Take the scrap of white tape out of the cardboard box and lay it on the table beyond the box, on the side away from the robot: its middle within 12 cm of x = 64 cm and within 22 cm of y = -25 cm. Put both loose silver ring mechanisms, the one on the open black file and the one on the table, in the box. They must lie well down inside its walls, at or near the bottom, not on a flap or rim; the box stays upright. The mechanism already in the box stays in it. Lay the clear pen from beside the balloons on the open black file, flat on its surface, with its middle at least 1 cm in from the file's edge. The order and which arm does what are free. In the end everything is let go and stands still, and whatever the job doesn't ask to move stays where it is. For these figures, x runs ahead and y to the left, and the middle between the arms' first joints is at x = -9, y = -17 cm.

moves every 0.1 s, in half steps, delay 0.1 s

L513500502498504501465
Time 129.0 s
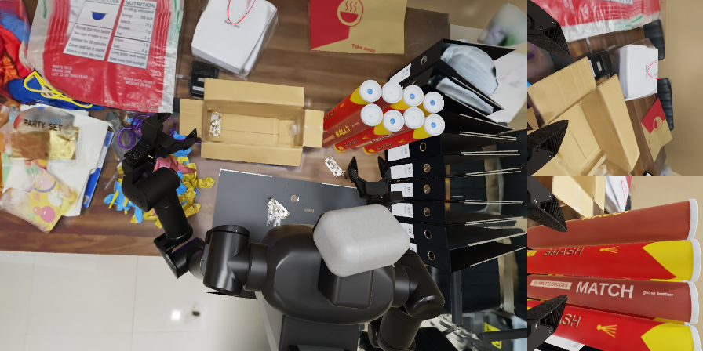C582 R623741292500528596600500500093e619711143 L462741319545558568585497447092e468730207

L526500503496506499465
L558498505490514503470
L581496506487520504486
L611496508486530509500
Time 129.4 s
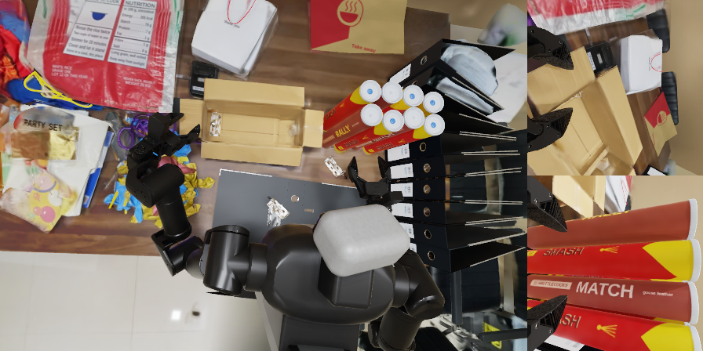C582 R623741292500528596600500500093e619711143 L469742320548561563582495443059e465729210

L626500508485532511500
L635504505488536514500
L637506502490538516500
L633510497493538517500
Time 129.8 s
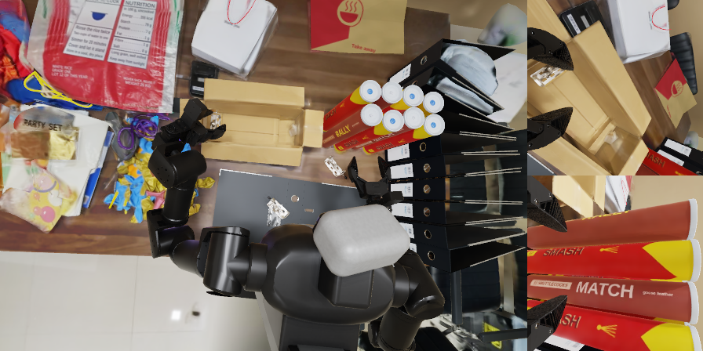C582 R623741292500528596600500500093e619711143 L493742321555571544568494427058e457724221

L632512495496538520500
L632518493500540521500
L633520491502544520500
L628526488504546520500
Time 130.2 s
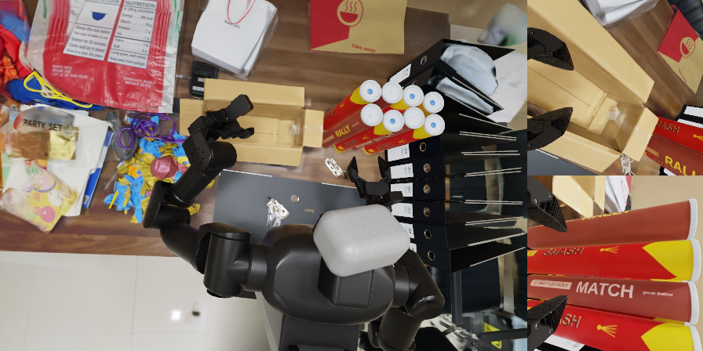C582 R623741292500528596600500500093e619711143 L516744320554578530550499413058e455720236

L624528489508548520500
L610526489510546518500
L595524490509542516500
L565516495507530510500
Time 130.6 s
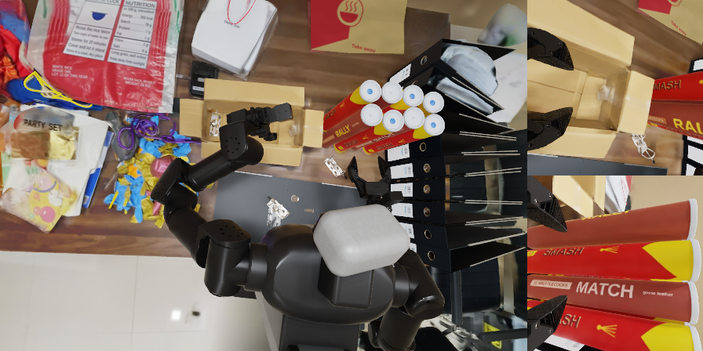C582 R623741292500528596600500500093e619711143 L543750318550585516516509402058e461716252

L544512495504520507500
L519504500501508504500
L508500500
Le505506494
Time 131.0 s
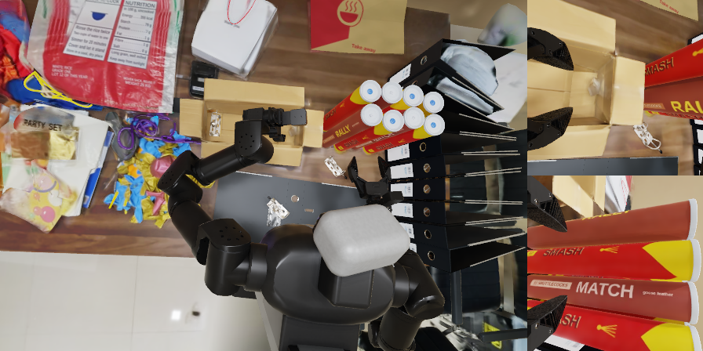C582 R623741292500528596600500500093e619711143 L550752317548587512504512401058e465715257

Le504508493
hold
hold
hold
